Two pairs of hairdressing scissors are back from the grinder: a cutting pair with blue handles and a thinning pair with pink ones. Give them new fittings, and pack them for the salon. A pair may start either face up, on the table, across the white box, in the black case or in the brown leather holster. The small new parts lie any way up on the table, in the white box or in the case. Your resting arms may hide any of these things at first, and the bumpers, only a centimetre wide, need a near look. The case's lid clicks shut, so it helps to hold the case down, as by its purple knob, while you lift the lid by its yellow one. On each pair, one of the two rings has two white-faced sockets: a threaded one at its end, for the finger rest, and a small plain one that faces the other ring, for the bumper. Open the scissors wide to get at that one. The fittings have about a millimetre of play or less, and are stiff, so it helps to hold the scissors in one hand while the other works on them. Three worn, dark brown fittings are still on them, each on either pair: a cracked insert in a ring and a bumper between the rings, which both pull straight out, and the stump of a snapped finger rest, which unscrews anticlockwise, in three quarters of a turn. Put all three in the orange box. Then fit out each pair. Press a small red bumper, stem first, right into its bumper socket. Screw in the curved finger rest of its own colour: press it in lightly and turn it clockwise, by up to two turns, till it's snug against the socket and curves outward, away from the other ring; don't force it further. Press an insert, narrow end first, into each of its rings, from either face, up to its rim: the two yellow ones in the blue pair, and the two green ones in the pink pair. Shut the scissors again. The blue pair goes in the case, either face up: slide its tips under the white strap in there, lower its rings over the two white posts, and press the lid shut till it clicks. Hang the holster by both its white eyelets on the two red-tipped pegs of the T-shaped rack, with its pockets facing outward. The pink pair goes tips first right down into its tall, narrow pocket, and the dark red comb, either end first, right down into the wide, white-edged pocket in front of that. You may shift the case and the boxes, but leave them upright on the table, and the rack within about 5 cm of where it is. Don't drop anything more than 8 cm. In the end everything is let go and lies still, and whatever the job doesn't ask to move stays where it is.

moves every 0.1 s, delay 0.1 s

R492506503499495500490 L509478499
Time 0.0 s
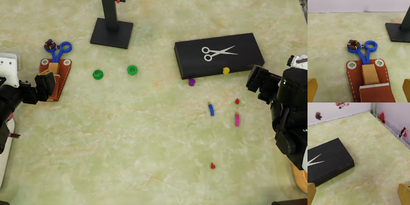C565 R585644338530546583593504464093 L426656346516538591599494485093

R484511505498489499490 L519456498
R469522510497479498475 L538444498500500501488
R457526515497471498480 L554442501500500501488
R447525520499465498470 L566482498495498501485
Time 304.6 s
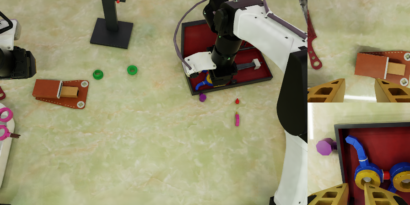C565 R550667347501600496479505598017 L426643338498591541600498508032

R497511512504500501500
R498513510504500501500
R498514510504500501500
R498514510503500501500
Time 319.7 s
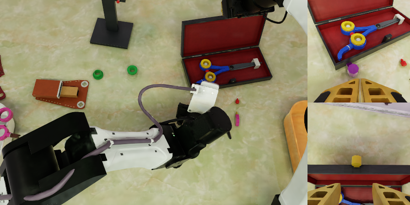C565 R558632381489583555598499521035 L541662329535549580593489466002

R499508508 L503507509
R496516513501500500500 L505512516
R495520516 L507515520
R495520518 L510518521
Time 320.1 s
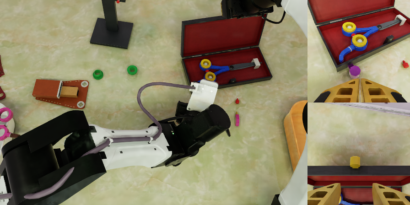C565 R559635382489584553598499521035 L540662331535549580594488467002

R494513519504499501500 L511520516
R493507519505499501500 L511519512
R493503519506499501500 L511516511
R493501518506499501500 L510514510
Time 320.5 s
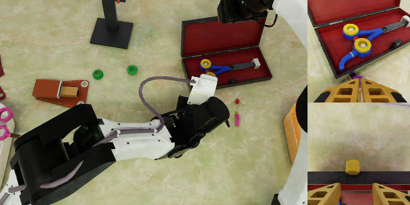C565 R558641385490585551598499521035 L541665335534549580594489467002

R493501515506499501500 L509513509
R493501514505499501500 L508514508
R493502514505499501500 L509515509
R492504514505499501500 L509516509
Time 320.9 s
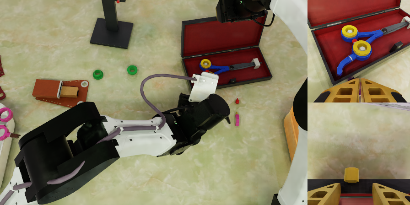C565 R558643387490585552598499521035 L543666338535549580594488467002

R493502513505499501500 L508515508
R493500511504499501500 L506513505
R493500509504499501500 L506512504
R494500508503499501500 L506511503
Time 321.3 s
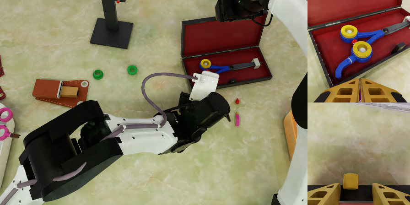C565 R558644388490584553598499521035 L543667339534549580594489467002

R494499507503499501500 L506511503
R494499507503499501500 L506511503
R494499506503499501500 L504510502
R495499505503499501500 L502507501
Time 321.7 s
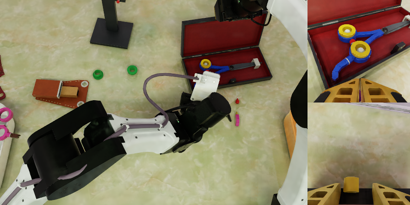C565 R557644389489584553598499521035 L544668339535549580594489467002

R497499503 L501502501
L501498501
L501498501
R500503498
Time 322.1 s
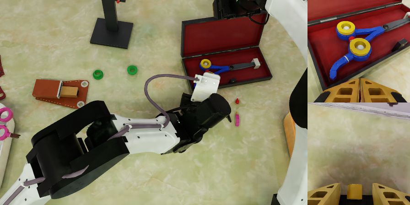C565 R556643391489582556598499521035 L544670339535549580593489466002

R500503497
R500503497
R500503497
R500502497
R500501498
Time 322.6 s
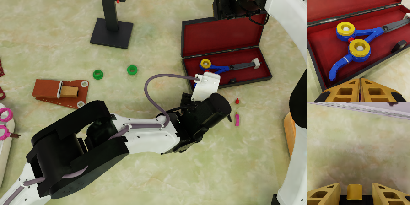C565 R556644391489582556598499521035 L545669340535549580593489466002

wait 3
L499504500
L499507500
L499508500
L499509500
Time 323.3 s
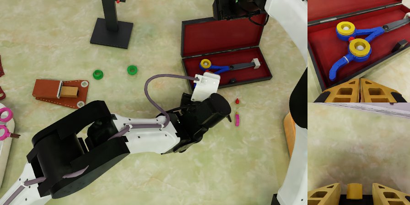C565 R556644390489582556598499521035 L544670340535549580594489466002

L500509499
L499510499
L498510499
L497510498
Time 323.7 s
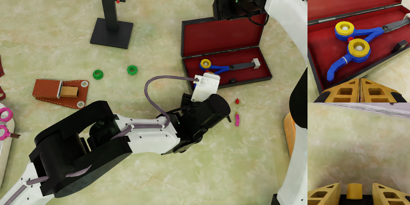C565 R556644390489582556598499521035 L545670340536547581593487466002

L497510498
L497511497499500503500
L497510498499499503500
L496510498499499503500
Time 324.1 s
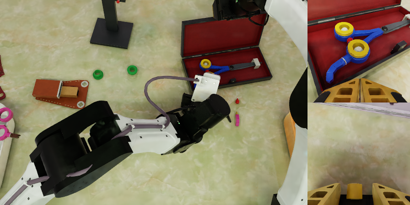C565 R556644390489582556598499521035 L545670340536547581593487466002

L496510497499500503500
L496510497498500503500
L496510497498500503500
L496510497498500503500
L496509497498500503500
L496509497498500503500
L496509497498500503500
L496509497498500503500
R500499500500500500495 L496509497498500503500
R500499500500500500495 L496509497498500503500
R501499500500500500495 L496508498499500503500
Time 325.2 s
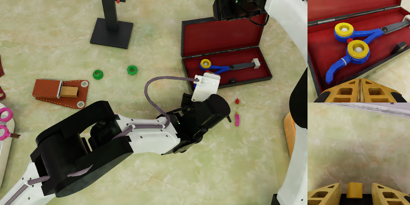C565 R556644390489583555598499521032 L545670340536546581593487466002

R500499501500500500495 L497508498
R500498501500500500495 L497508498
R500498501501500500495 L497507498
R500498502501500500495 L496507499
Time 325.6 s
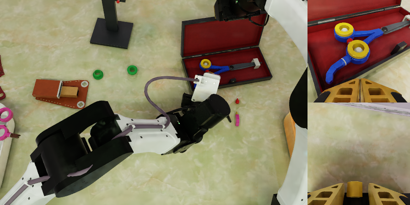C565 R556644390489583555598499521025 L545670340536546581593487466002

R500499502501500500495 L496507499
R500499501501500500495 L496508499
R500499502501500500495 L497507498
R500498502501500500495 L497507498
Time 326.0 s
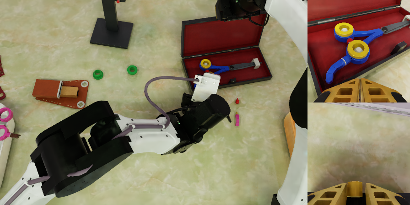C565 R556644390489583555598499522018 L545670340536546581593487466002

R500498501501500500495 L496507499
R500498502501500500495 L496507499
R500499501501500500495 L496508499
R500499501501500500495 L496507498
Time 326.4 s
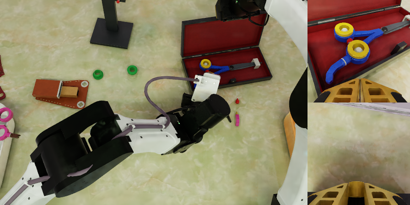C565 R556644390488583554598500522016 L545670340536546581593487466002

R500499501501500500508 L496507499
L496507499
L496508498
L497507498
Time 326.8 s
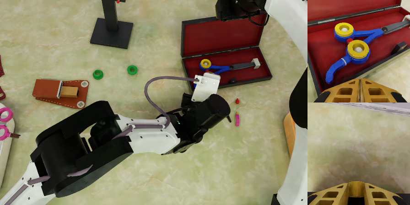C565 R556644390488583555598500522016 L545670340536546581593487466002

L496508498
L496508499
L496507499
L496507499
L496507498
L496507498
L496507498
L496508499
L496508499
R503494489503500500500 L496507499
R505488477505500501500 L497507498
R508486464507500501500 L496507498
R508486457506499501500 L496507498
R508491456505499501500 L496507499
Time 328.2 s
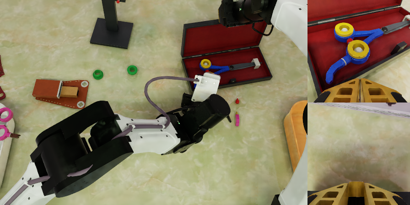C565 R558641381488578562598499521016 L545670340536546581593487466002

R508495458506499502500 L496507499
R507500459506498502500 L497507498
R508503459507498502500 L497507498
R507508462507498502500 L497507498
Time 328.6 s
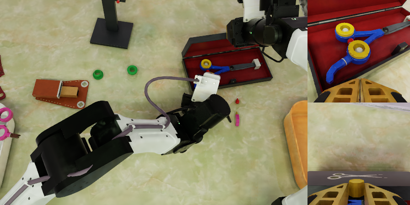C565 R561641369487573567598499520016 L545670340536546581593487467002

R507511465508498502500 L497507498
R507515468508498502500 L497507498
R507518470508498501500 L497507498
R506521473508497501500 L497507499
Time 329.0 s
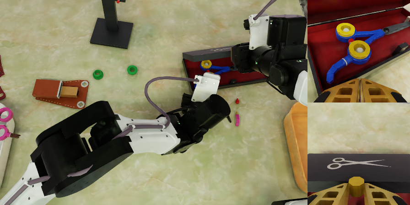C565 R563646356486568572598499520016 L545670340535546581593487467002

R506524476508497501500 L497507498
R506527480509497501500 L497507498
R505527484508498501500 L497507498
R504519490506498500500 L497507498
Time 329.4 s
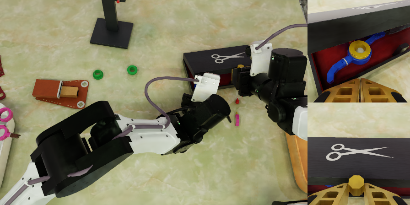C565 R565655347484561577598500520016 L545670340535546581593487467002

R504515495505498500500 L497507498
R503518496504498500500 L498507498
R503516497 L498507498
R503519497 L497507498
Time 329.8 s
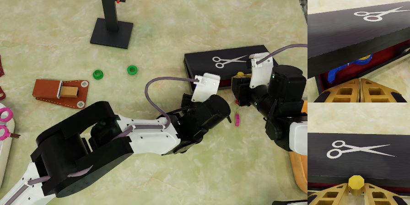C565 R566659345482554582598500521016 L545670340535546581593487467002

R503520497499499499500 L498507498
R503520497 L497507498
R502520497498499499500 L498507498
R502519498 L498507498
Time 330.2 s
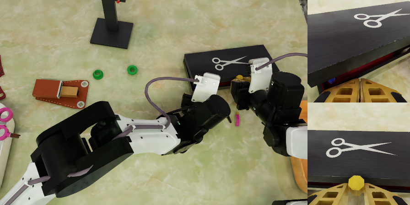C565 R566662344482552583598500521016 L545670340535546581593487467002

R502520498 L498507498
R502520498497499499500 L498507498
R502520498497499499500 L498507498
R502519498497499499500 L498507498
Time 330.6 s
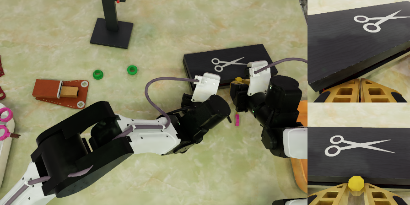C565 R566664344482551584598500522016 L545670340535546582594487467002

R502516498496500499500 L498507497
R502513498496500499500 L498507498
R502512498496500499500 L498507498
R502512498496500499500 L498507498
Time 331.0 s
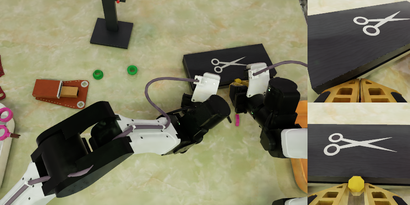C565 R566666344482551584598499522016 L545670340535546582594487467002

R502512498496500499500 L498507498
R502511498496500499500 L498507498
R502511497496500499500 L498507498
R502510497496500499500 L498507497
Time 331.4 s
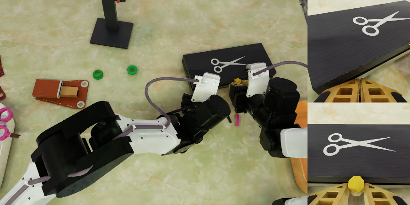C565 R566666344481550584598499522016 L545670340535546582594487467002

R502510497496500499500 L498507498
R502507497496500500500 L498507498
R502505497497500500500 L498507497
R502505498 L498507497
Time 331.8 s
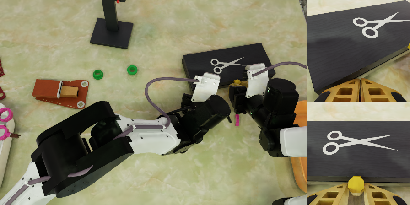C565 R566667344481551584597499522016 L545670340535546582594487467002

R501504498 L498507497
R501504498 L498507498
R501504498 L498507498
R501504498 L498507497
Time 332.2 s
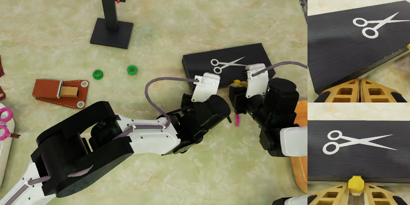C565 R566668344481552583597499523016 L545670340535546582594487467002

R501503498 L498507497
R501502498 L498507497
R501502498 L498507498
R501502498 L498507498
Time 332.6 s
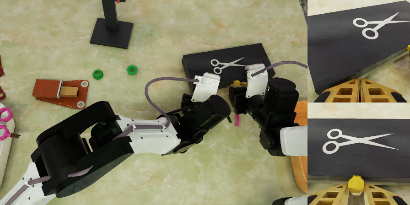C565 R566668344481553583597499523016 L545670340535546582594487467002

R501501498 L498507497
R501502498 L498507497
R501501498 L498507498
R501501499 L498507498
R501501498 L498507498
R501501498 L498507497
R501501499 L498507497
R501501499 L498507498
R501501499499501500518 L498505497
R501500499499500500518 L498502497
R499496501501500500511 L498502497
R493488507506498501500 L498503498
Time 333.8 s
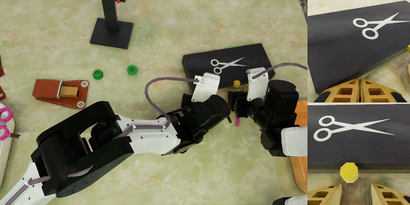C565 R568672341484558579598500520033 L545670340535546582594487467002

R493485509507498501500 L498503498
R494484509507498501500 L498503497
R494485509507498501500 L498503497
R495485509507498501500 L498502497
R496487508506498501500 L498502498
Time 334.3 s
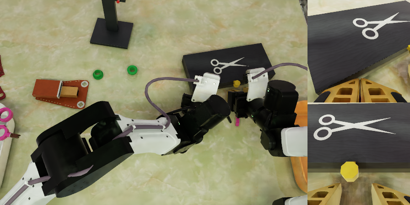C565 R568671342483557580598499521033 L545670340535546582594487467002

R497491506504499501500 L498503498
R497494504 L498503498
R498497502 L498502498
R499498502 L498502497
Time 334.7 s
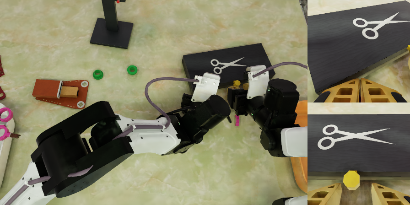C565 R567669343483554582598499521033 L545670340535546582594487467002

R500498502 L498503497
R500499502 L498503498
L498503498
L498503497
L498503497
L498502498
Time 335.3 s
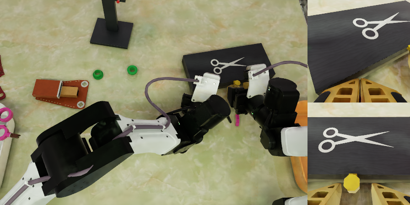C565 R567668344483554583598499521033 L545670340535546582594487467002

L498502498
R500489495 L495471491
R501476491500500500500 L492440485
R503476483500500500500 L480432494497499503522
R504489475498500500500 L475423508498497499522
R505504468494499500505 L471433527500495493528
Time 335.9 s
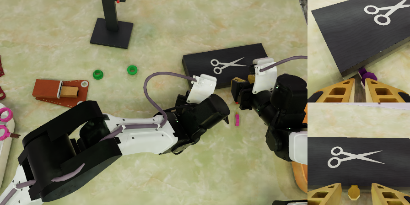C565 R567656344482545587598498521033 L538670337527557577595499468018

R505511462490499500505 L464444541502493489517
R505511465490499500500 L477453538505494486509
R504510470491499500500 L497457526508497484500
R503520476489499499500 L520446516511501482500
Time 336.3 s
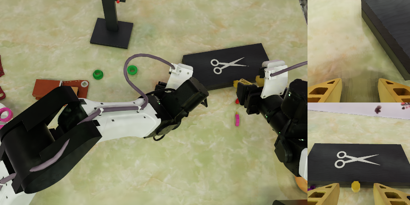C565 R568649338482542589598498521037 L521674343515567573597505476040

R502528480488500499500 L529441511512503481500
R501530484488499499500 L529441511512503481500
R501527486490500499500 L529441511512503481500
R501524487491500499500 L529440511512503482500
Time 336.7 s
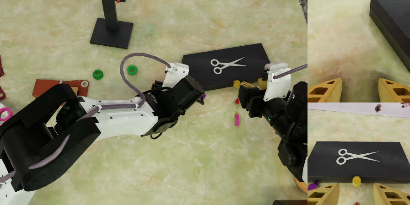C565 R569649336482544588598499521037 L520674344514567573597505477040

R501524487491500499500 L529441511512503482500
R502520489493500499500 L527441512512502482500
R501513494495500499500 L524442513512501483500
R501506498 L520447514511500485500
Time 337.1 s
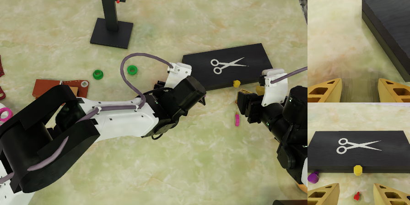C565 R569654333482550585598500521037 L523672343519565573597501474040

R501502500 L515460513509499488500
L511475510506499492500
L506489506504499496500
L501497503
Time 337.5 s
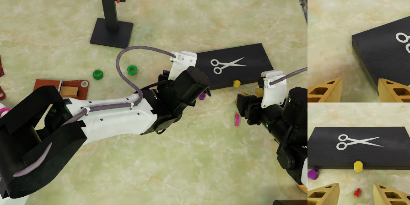C565 R569655332482551584598500521037 L527660346526557578596493474040

hold
R500498501 L499501501
R500498501 L498502501
R500498501 L498502501
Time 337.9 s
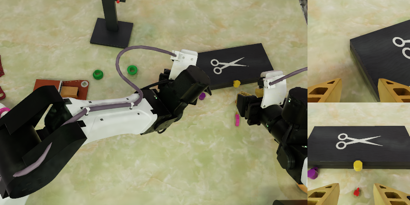C565 R569655332482551584598500521037 L528659347527555579596491473040

R500498501 L498503500
R500498501 L498503500
R500498501 L499503500
R500498501 L499503500
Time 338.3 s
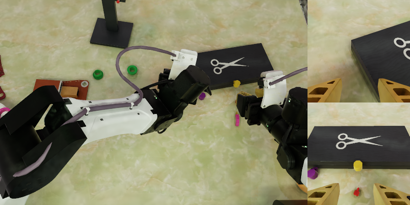C565 R569655332482551584598500521037 L527659347526555579596492474040

R500498501 L500503500
R500498501 L500503500
R500498501 L487503498496506505500
R500498501 L475504497493512510500
R500498501 L452506493488523518500
R500498501 L430507491483531526500
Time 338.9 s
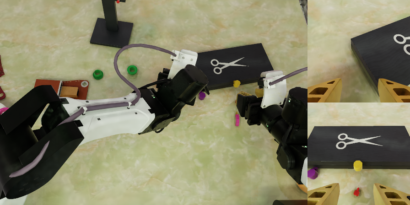C565 R569655332482551584598500521037 L525659347528558577595496468040

R500498501 L422508488480536530500
R500498501 L425513481478539531500
L431521471475542531500
R501498501 L433527464473542532500
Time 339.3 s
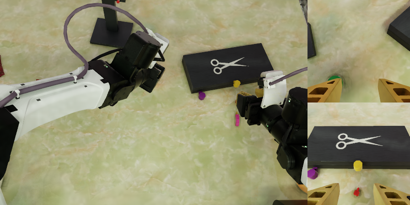C565 R569655332482551584598500521037 L501655351528573562583514446040

R501498501 L433524463472541531500
L435514466474541528500
L435509468474540526505
L432511466473540527505
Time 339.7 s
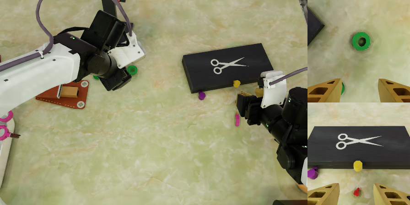C565 R569655332482551584598500521037 L480659348519590538554523419041

L428516464471540529500
L425522461468540530500
L432523461469534528500
L440519462472529525500
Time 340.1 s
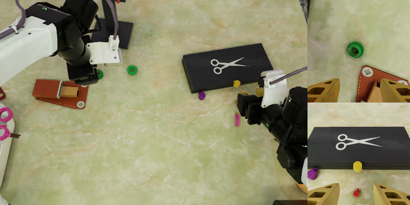C565 R569655332482551584598500521037 L460658347504598520518520404044

L461514466477520516500
L476511470482512510500
L486511474485506505500
L490511476486503503500
